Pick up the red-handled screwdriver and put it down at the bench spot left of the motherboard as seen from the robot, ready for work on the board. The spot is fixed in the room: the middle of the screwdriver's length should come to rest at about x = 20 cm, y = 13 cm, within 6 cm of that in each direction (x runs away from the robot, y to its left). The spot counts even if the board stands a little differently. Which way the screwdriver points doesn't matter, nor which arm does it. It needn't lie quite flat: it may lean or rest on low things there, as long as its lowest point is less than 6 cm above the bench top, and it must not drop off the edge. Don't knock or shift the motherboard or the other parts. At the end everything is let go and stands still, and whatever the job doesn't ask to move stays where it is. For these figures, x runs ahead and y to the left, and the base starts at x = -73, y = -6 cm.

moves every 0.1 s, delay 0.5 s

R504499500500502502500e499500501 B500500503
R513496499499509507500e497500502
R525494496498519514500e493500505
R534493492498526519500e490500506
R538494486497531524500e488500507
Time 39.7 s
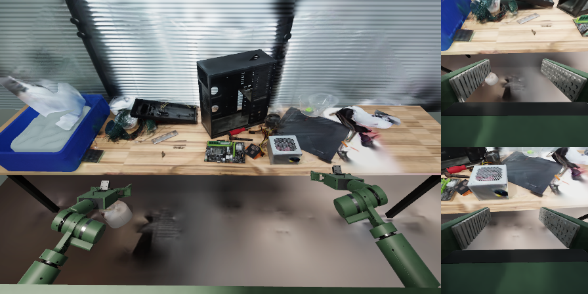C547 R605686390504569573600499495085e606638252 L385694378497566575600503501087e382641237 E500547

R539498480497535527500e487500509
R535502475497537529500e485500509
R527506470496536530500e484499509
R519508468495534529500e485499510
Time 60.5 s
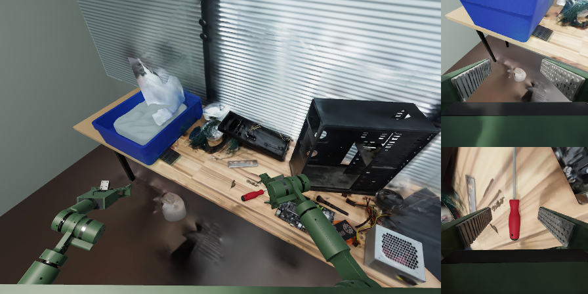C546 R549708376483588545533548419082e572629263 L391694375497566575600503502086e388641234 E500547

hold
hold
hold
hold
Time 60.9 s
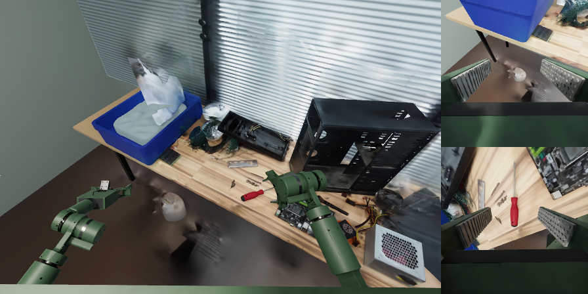C546 R551696369483587545533549419082e570631256 L391694375497566575600503502086e388641234 E500547

hold
hold
hold
hold
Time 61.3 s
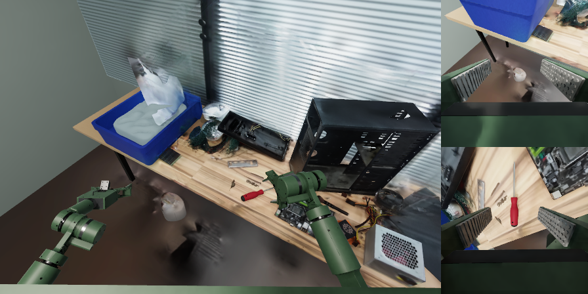C546 R551696369483587545533549419082e570631256 L391694375497566575600503502086e388641234 E500547

hold
hold
hold
hold
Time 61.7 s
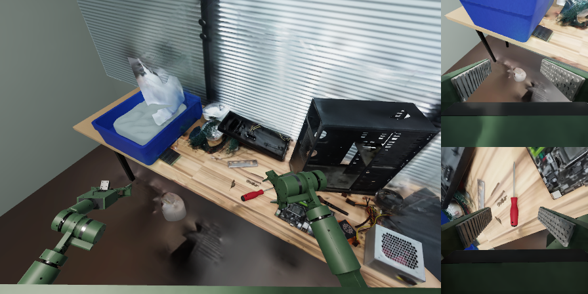C546 R551696369483587545533549419082e570631256 L391694375497566575600503502086e388641234 E500547

done
